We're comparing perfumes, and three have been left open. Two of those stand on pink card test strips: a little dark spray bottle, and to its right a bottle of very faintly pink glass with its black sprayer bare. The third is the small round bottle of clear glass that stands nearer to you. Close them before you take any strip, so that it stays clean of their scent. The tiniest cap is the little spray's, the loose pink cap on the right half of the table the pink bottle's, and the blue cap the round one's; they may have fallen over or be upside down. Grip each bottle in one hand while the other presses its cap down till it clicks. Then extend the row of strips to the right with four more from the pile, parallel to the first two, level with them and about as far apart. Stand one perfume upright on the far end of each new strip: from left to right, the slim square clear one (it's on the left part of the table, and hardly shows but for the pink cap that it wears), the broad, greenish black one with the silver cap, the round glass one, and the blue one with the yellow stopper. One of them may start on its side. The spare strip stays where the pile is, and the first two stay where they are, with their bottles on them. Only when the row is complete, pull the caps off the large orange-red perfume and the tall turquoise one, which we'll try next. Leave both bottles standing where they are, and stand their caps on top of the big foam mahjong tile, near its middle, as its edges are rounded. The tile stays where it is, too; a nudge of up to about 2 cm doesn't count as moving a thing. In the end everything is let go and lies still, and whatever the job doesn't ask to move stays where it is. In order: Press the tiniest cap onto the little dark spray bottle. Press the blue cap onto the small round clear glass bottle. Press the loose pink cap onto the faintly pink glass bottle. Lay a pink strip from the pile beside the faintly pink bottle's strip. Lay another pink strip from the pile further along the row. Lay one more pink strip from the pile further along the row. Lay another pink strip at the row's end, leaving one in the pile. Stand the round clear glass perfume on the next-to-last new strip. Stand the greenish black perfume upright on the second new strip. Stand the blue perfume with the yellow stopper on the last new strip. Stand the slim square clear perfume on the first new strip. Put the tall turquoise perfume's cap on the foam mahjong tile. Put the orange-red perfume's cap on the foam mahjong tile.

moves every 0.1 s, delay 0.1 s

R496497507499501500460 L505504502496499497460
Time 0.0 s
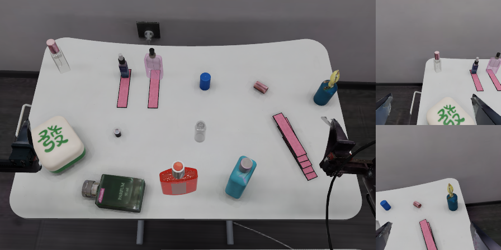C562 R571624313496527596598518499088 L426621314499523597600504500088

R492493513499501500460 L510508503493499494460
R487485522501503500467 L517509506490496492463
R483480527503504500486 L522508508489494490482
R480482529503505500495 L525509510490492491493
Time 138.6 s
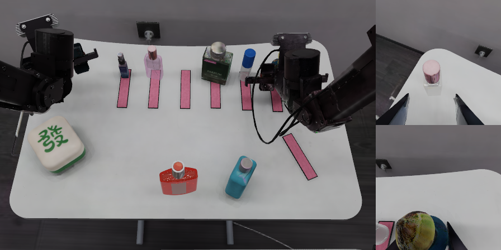C562 R554662371499556583600500501035 L428652371469557576592500538050

R500502499499500500513 L494514513
R501502498 L494514514
R501499494 L495511513
R500493491 L496509512
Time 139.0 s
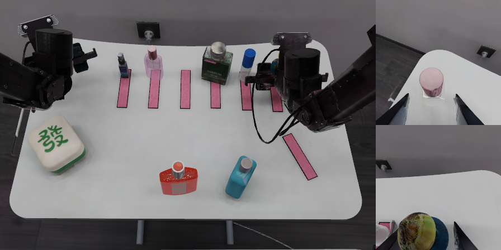C562 R554662371499556583600500501051 L426657375468558575592500539050

R500489490 L497505509
R499489491 L499504505
R499492491 L500502503
R499493493 L499502503
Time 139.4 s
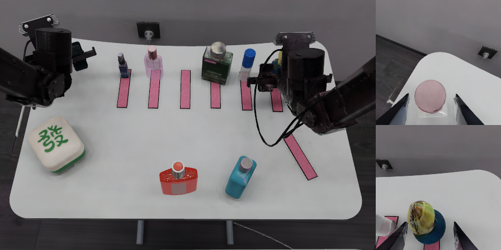C562 R554658368499556583600500501051 L425660378469558575592500539050

R500494494 L499501502
R500494494
R500495493
R499494493
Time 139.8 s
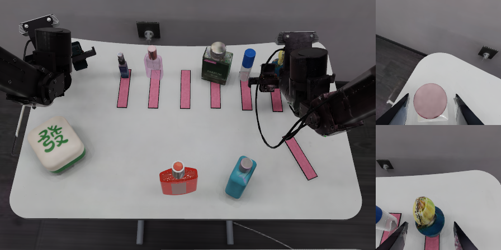C562 R554656366499557582600500501051 L424661379469558575592500539050

R499497495 L501500500500500499463
R500499498 L501499500500500499463
L501500500500500499477
L500500500500499500489
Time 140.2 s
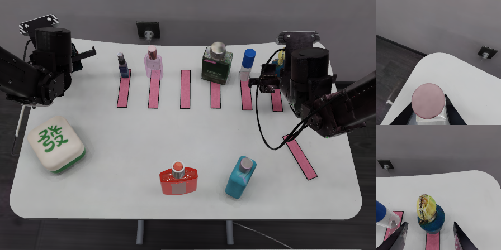C562 R554654365499556583600500501051 L424661379469558576592499538026

L500500500500499500489
L500500500500499500489
hold
hold
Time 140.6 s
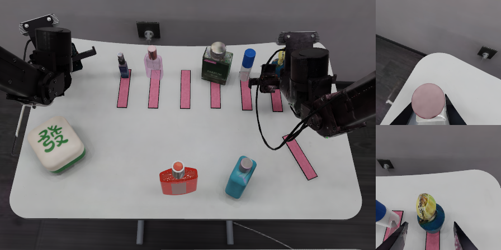C562 R554654365499557582600500501051 L424661379469558575592499538026

hold
hold
hold
R500499496499495499509 L499491501
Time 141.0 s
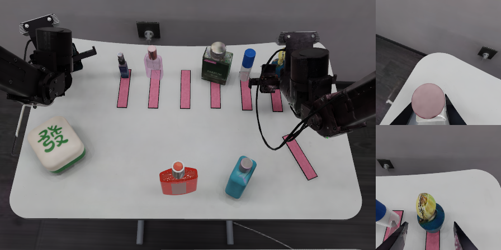C562 R554655365499557582600500501051 L424661379469558575592499539026

R500498493497490498509 L500483502
R498498489495484497505 L505472504500502500490
R496499486494480497500 L510464507502504500490
R495500482494477496500 L517464506502507500490
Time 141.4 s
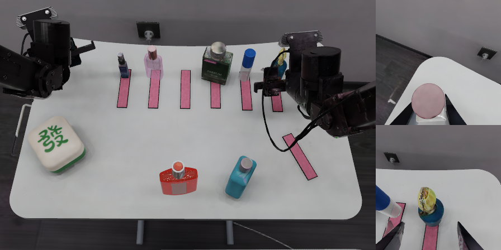C562 R554653362490560579599499513059 L425655380469558575592500538026

R494501480494476496500 L521467505501509500490
R493501479495475497500 L524468503500510501490
R493501478495475497500 L524466503501510501490
R492501477496475498500 L525467501501510501490
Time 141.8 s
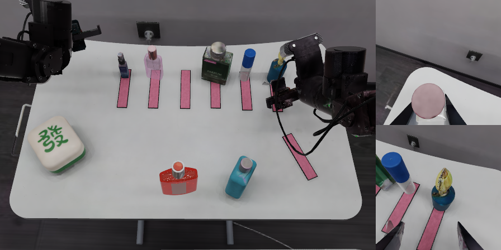C562 R554653356474565571593497536059 L431645381475557578595500531026

R492501477497475499500 L526467499502510500490
R492501476497475499500 L527470496502509499490
R492500476498475500500 L529471495502509498490
R491498477498474501500 L531474492501509497490
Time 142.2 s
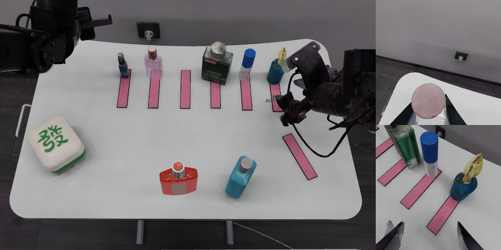C562 R553653347455569557577498563059 L442633381484556581598499520026

R492498478499474502500 L532475490501508496490
R492497478500474503500 L533478488501507495490
R492497478500474504500 L533480487501506494490
R492499480499475505500 L533483485501506493490
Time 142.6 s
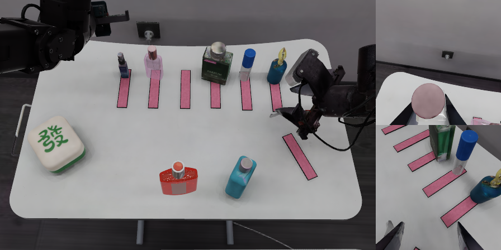C562 R552652341442569543559499581059 L452626378492556582599497511026

R493500481499475506500 L533484484501506493490
R493499482499475508500 L533487482500505492490
R493498483499475509500 L532490480499504492490
R492497483500476510500 L532493480499504492490
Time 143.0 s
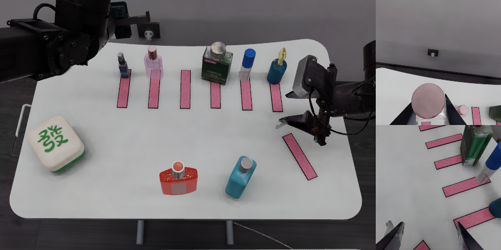C562 R551651336427566521529503596059 L466621371503556583599488504026

R492495482500477512500 L532494480499504492490
R491493482501478513500 L532497482499504494490
R490492482501479514500 L533499484499505495490
R487493481501479513500 L532505490500505497490
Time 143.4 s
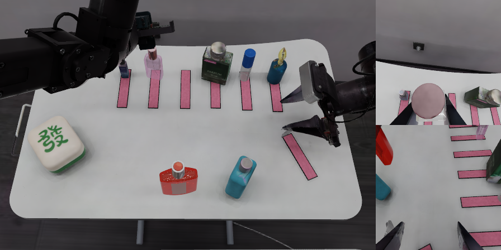C562 R549651331418557499501503600059 L479620364512557581598480499025

R486494480500479513500 L533510495500506498490
R484497477499478511500 L530516503501506501490
R482499474498478510500 L528518509502506503490
R483500471497478508500 L522521514503506505490
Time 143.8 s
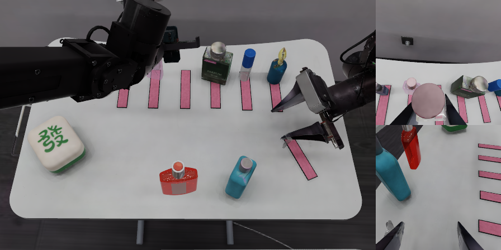C562 R545651325415547477474500597059 L490627362518559579598481492025

R485501470496478507500 L518523517504506506490
R487500470495479508500 L515524518504506506490
R488498471495479508500 L514524518504506506490
R488499474495486506500 L513526516504506506490
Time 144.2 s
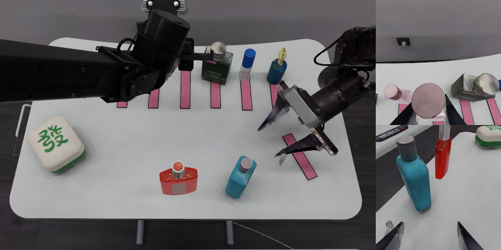C562 R540652316421540454449499586059 L496639367518560578598489485025

R488501478496494504500 L511524514504505506490
R492501485496499502500 L508514510503504503490
R495499494497500502500 L506510509503503502490
R497496498498501502500 L506509509503503501490
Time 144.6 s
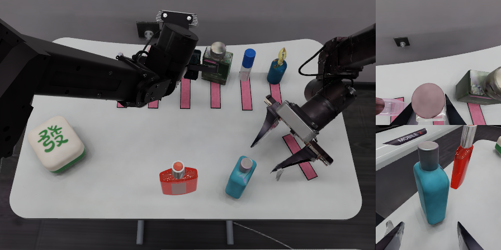C562 R538654310425537445440499580059 L499649371518560578598496480025

R497495498497501502500 L505511507502502502490
R497495498497501502500 L504509505502502502490
R498495498497502502500 L503502505
R498495498497502502500 L503501504
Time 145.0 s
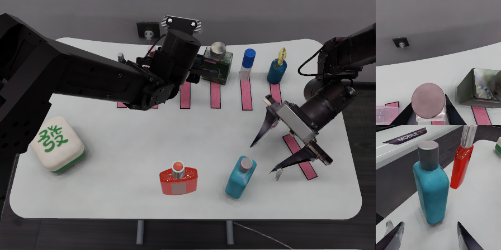C562 R537654310425537445440498580059 L500654372518560578598500478025

R498496498497501501500 L502502503
R499497499 L501503503
L501504502
L501505502
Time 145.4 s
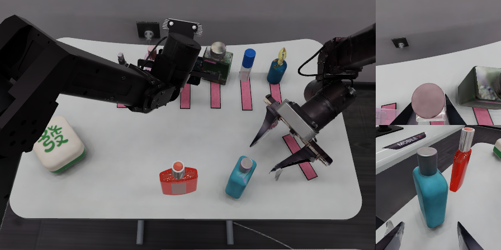C562 R537653309424535445441499581059 L501656373518559579597500478025

L501504502
hold
L500497502
L500496502
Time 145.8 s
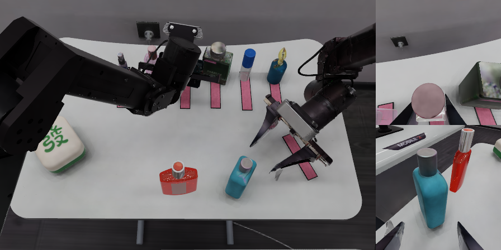C562 R537653309424535445441499581059 L501658373518559579597500478025

L500497502
L500497502
L500498501
hold
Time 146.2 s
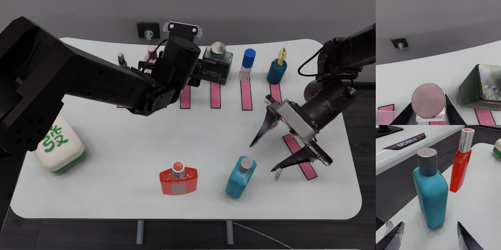C562 R537653309424535445441499581059 L501658373518558579597500478025

hold
L501502500500501499490
L501504499499501498490
L501506499
L501508499
L501509499
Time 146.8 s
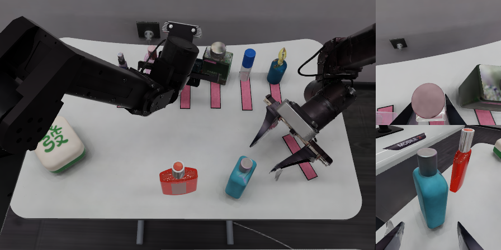C562 R537653309424535445441500581059 L501658373520558579597499477025

L501509499
L501507499
L501506499
L500507498499500500490
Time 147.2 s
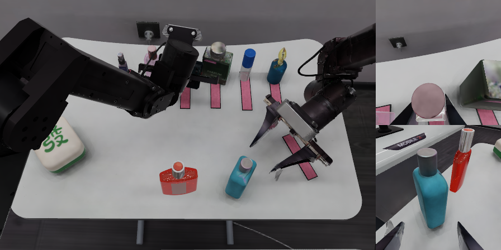C562 R537653309424535445441500581059 L501660373520558579597499477025

L499510496498500501490
L498512495497501502490
L500500500500500500490
hold
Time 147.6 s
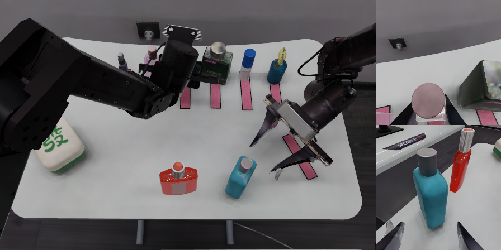C562 R537653309424535445441499581059 L501660373520557580597498477025

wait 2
L500502499500500500514
L500502499500500500513
L500501500500500500509
L499502499
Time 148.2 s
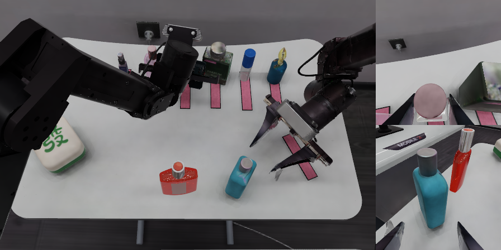C562 R537653309424535445441499581059 L501660374520557580597498477036

L499502499
L500502499
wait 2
L499494495
L497488490
L498478484499500500500
L500471480
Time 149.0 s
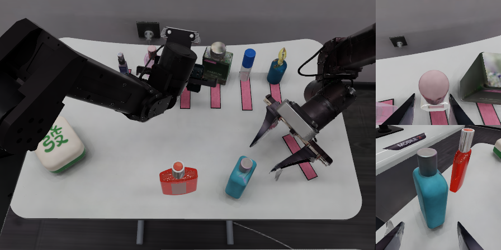C562 R537653309424535445441499581059 L500659371520558579597499477037

L503474474497500501509
L505480470495501502509
L505483467494501503505
L504484467494500503500
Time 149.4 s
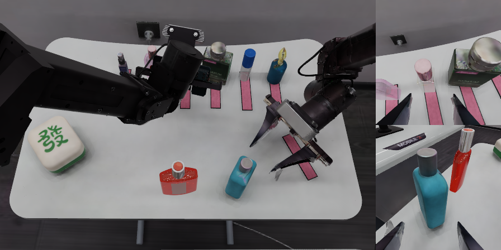C562 R537653309424535445441499581059 L501650363520560577597499476045

L503484467494500502500
L502484467495500502500
L502485466496500502500
L503486466496499501500
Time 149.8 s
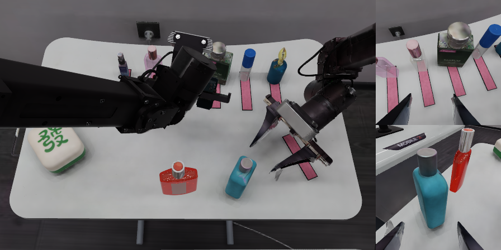C562 R537653309424535445441499581059 L504643349519566572597500474045

L505487467
L505486467499499499500
L506487467500499498500
L508486468500499497500
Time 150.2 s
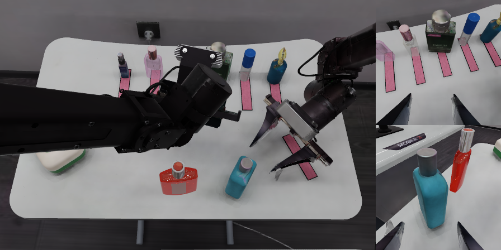C562 R537653309424535445441499581059 L506639338520568571596499474045

L509487468501498495500
L509487468501498494500
L510488469502498494500
L511487469502498493500
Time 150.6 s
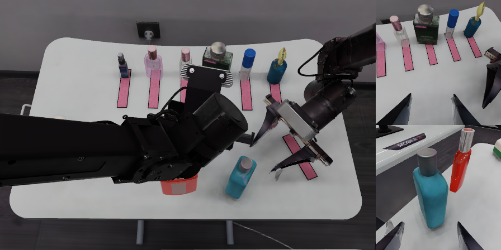C562 R537653309424535445441499581059 L512633324524565572596493474045

L510488469502499493500
L509489469502499493500
L508490469503500495500
L509491468503501496500
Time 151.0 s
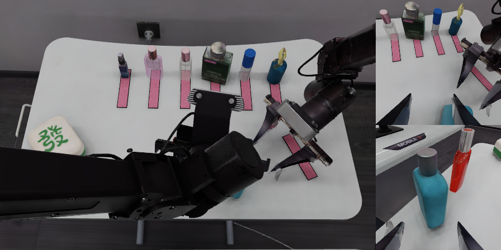C562 R537653309424535445441499581059 L517630312530561573595486473045

L509494468504503499500
L507498471505504503500
L503500480504503504500
L503503486504503506500
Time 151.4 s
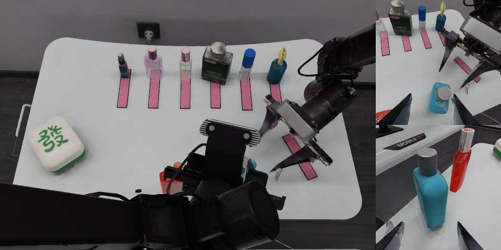C562 R537653309424535445441499581059 L521628300535557574593486467045

L503505488505503508500
L504505487505504508500
L503503490504504507500
L501501495503502505500
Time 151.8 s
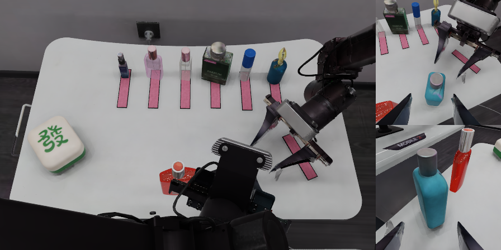C562 R537653309424535445441499581059 L523630295534557575592495462045

L501502500502501503500
L501504503502500502500
L502505505
L502505506
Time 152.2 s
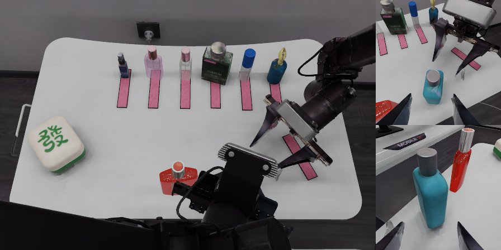C562 R537653309424535445441499581059 L524631294534557575592498460045

L502505506
L501503504
L500502502
hold
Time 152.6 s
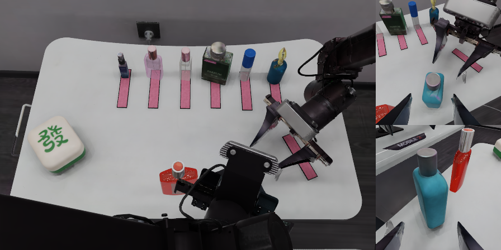C562 R537653309424535445441499581059 L524633296534556575592498460045

hold
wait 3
R496502498500496500500 L501505506501501502500
R491504495500492500500 L503509511
R487506490500487500500 L505512513
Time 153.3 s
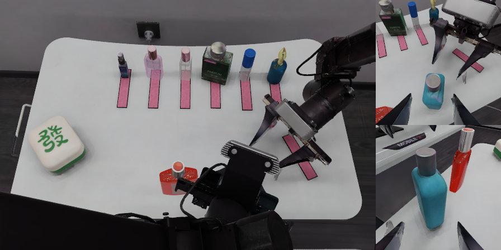C562 R536653309425535443439499580059 L525634297533556576592500460045

R487507489500486499500 L507512512
R493505492500490499500 L506508506
R494504493500492500500 L505505505
R494504492499492500500 L505504504
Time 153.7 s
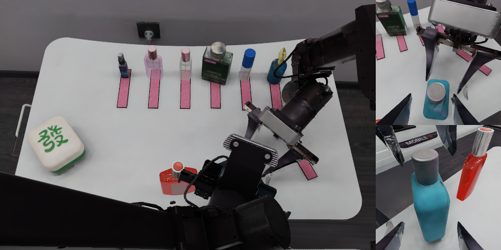C562 R531655306434535434429499570059 L526638301532556576592501460045

R494504492500492500500 L505505505
R495503493500493499500 L504503503
R496503494500495499500 L504501503
R496503494500495499500 L504501503
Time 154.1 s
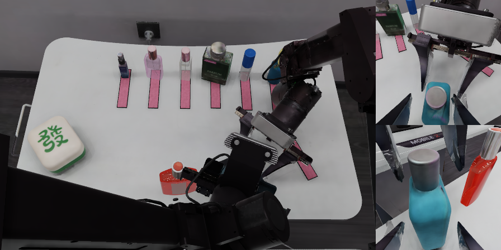C562 R529656304439535429424499564059 L526640303532556576592501460045

R498503495500496500500 L504501502
R498503496500496500500 L504499500
R498503495500495500500 L503498500
R498501496500496499500 L503498499
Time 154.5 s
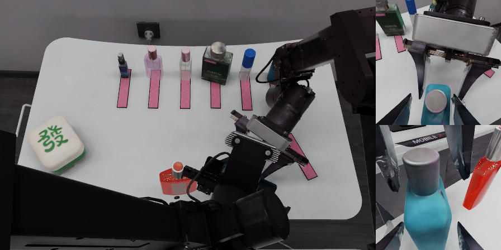C562 R528657303442535426421499561059 L527641304533556576592501460045

R500500497 L503499499
R501500499500499499463 L502499499500500500465
R501500499500499500463 L502499499500500500465
R501500499500499500475 L501500499500500500478
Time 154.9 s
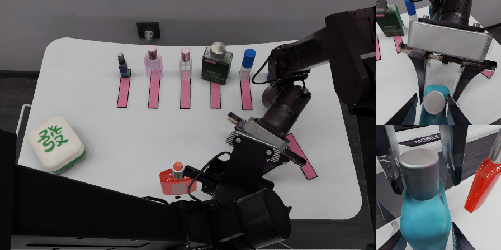C562 R527658302444535425420499560042 L527641304533556576592501460027

R501500499500499499486 L500500499500500500490
R502500499500499499486 L500500500500500500491
R501500499500499500486 L500500500500500500491
hold
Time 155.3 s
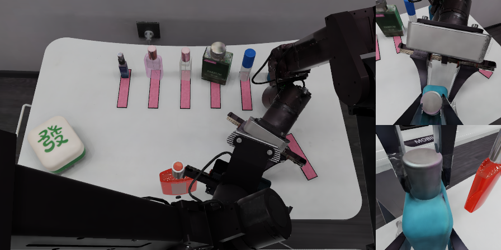C562 R527658302444535425420499559036 L527641304533556576592501460021

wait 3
R502505500501499499490
R503509501503498499490
R504513502505497499490 L500496501501499499490
R505517503507496499490 L501492502502499498490
R506521503509495498490 L502488504503498497490
R508525504511494498490 L503484505503497496490
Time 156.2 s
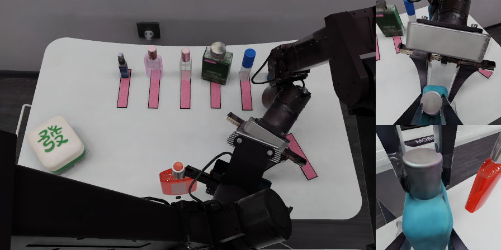C562 R527658302444535424419499559036 L527641304533556576591501460021

R509529505512494498490 L504479506504496494490
R510533506514493497490 L504475508505496493490
R510533506514492497490 L505470509507495491490
R510532506514492497490 L506465510507494490490
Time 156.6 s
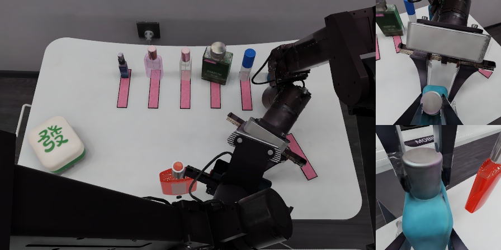C562 R527658302444534424419499559036 L527640304533557576592501460021

R510532507514492497490 L504460509506495492490
R510532507514492497490 L502456507505496494490
R510532507514493497490 L503456507506496493490
R511530509514494498488 L502455508507495493490
R510528508513494498488 L500466505505496495490
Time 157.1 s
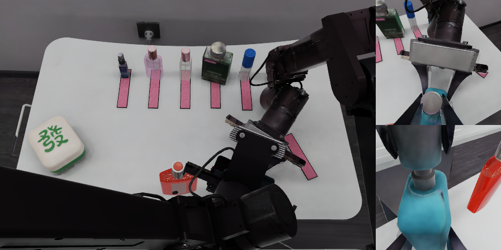C562 R527659301446536424418499557035 L527636303533558574591501459021

R509528507513494498488 L495490498500500502490
R509528507513494498490 L494496495498501504490
R509528507513494498490 L496492495498501503490
R509528508513494498490 L497491494498502502490
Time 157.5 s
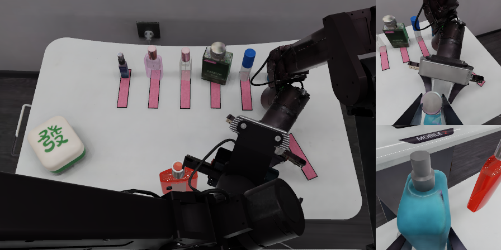C562 R527659301446536424418499558034 L527627304532555577592501461021

R509528507513494498490 L499494495
R509528507513494498490 L500497498
R509528508513494498490 L501498499
R509528508513493498490 L501497499
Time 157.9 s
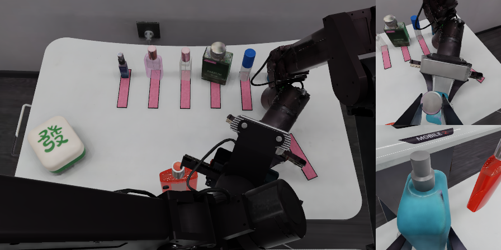C562 R527659301446535424419499558034 L526626302532556576592502460021

R509528507513493498490 L501497499
R509528507513494498490 L501497499
R509528507513494498490 L501498500
R509528507513494498490
R509528507513493498490
R509528507513493498490
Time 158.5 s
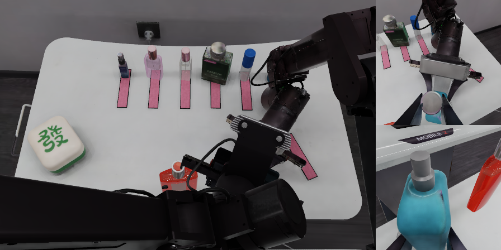C562 R527659301445535424419499558034 L526626302533556576591502459021

R507520505510495499490 L492500503500497500490
R504512504507497499490 L484501506500495500490
R502507503504499499490 L473503511500492500490
R501502501501500500490 L466504514500490501490
R500500501500501500490 L462504516500489501490
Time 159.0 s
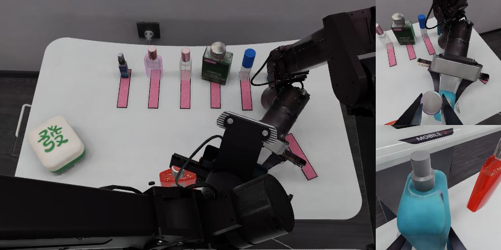C562 R527659301445535424419499558034 L521625304529557577593500464021

R499498501499501501490 L462504515500488501490
R499498501 L461505515501488501490
R499498501 L461505514501489501490
R498498501500501501526 L461505514501489502490
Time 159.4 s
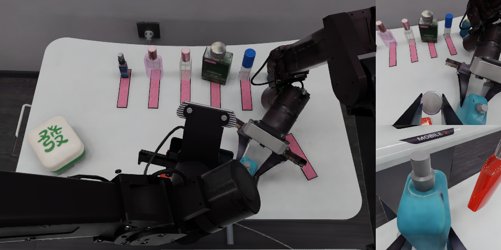C562 R528659301446535424418500558034 L507626309519557580597499477021

R498498501499502501526 L462505514501488501490
R498499501500502501519 L461506513501488502490
R498500501 L461506513501489502490
R502497506501506501500 L461506512501489502490
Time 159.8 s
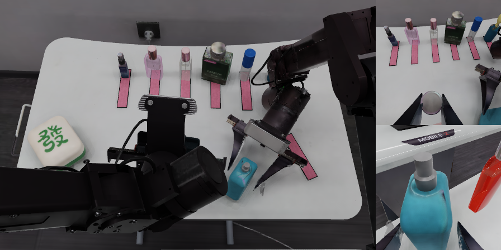C562 R528659301446535423418501558059 L494628314508557582600499490021

R507495512501511501500 L461506512501489501490
R514491517501517500500 L461506511501489501490
R518489519501520500500 L461506511501489502490
R522488519501518500500 L462507510501488502490
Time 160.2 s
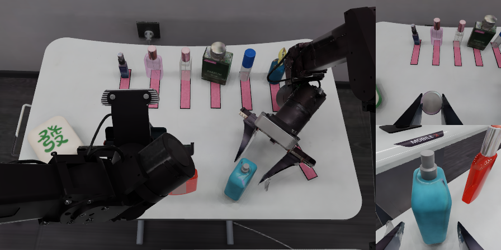C562 R532656305435534432428500569059 L480629317498557582600499503021

R524488518501516500500 L461507510501488501490
R521489515500509500500 L460509509501489502490
R517489513500504500500 L461509509501489502490
R509493506 L463510508501489502490
